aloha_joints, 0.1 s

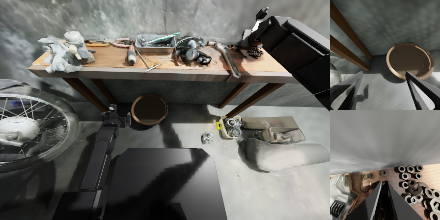R joints -68 45 61 -70 -68 -26 53, 768 -391 13, 70 -7 -71, -11 -99 -1, 14. L joints -16 -10 3 106 0 1 -32, 477 280 -233, 86 11 -51, 2 -98 -17, 99. Torso joints 260. Base. Camera 218 21 267, 50 -2 -87, 0 -100 3
[-0.279, -0.172, 0.050, 1.856, 0.003, 0.017, -0.555, 0.99, -1.186, 0.790, 1.059, -1.215, -1.190, -0.445, 0.918, 0.14, 0.260, 0.000, 0.000, 0.000]

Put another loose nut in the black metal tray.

[-0.279, -0.172, 0.050, 1.856, 0.003, 0.017, -0.555, 0.99, -1.188, 0.793, 1.058, -1.220, -1.190, -0.449, 0.923, 0.06, 0.260, 0.000, 0.000, 0.000]
